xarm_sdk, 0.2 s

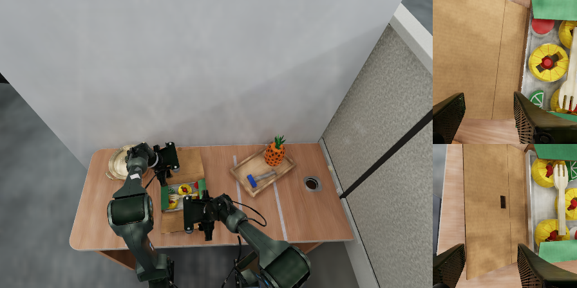R 169 9 91, 13 29 -95, 98 7 16, 49. L 368 143 96, 21 -27 -94, -96 -25 -15, 49. Camera -122 -37 1001, 56 -2 -83, -3 -100 0
right.set_servo_cartesian([168.6, 9.0, 90.7, 170.4, -16.3, 96.8])
right.set_gripper_position(421)
left.set_servo_cartesian([368.2, 143.4, 95.9, -171.1, -17.8, -78.4])
left.set_gripper_position(417)

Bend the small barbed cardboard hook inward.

right.set_servo_cartesian([159.5, 6.6, 96.6, 168.0, -14.4, 99.1])
right.set_gripper_position(427)
left.set_servo_cartesian([411.7, 136.4, 110.3, -164.2, -14.4, -82.7])
left.set_gripper_position(428)
